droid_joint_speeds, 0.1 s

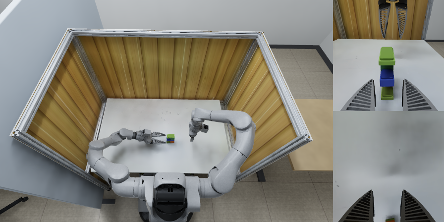R joints 49 -37 -138 -113 -111 50 -27, 442 -189 118, 0 0 -100, -99 13 0, 58. L joints 6 54 117 -75 -61 -36 -43, 446 29 70, 6 -92 -38, -100 -6 0, 56. Camera -135 21 1416, 53 -1 -85, 1 -100 1

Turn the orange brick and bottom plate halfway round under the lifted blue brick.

[0.00, 0.00, 0.00, 0.00, 0.00, 0.00, 0.00, 0.52, -0.07, 0.19, 0.01, -0.04, -0.04, -0.04, -0.17, 0.52]
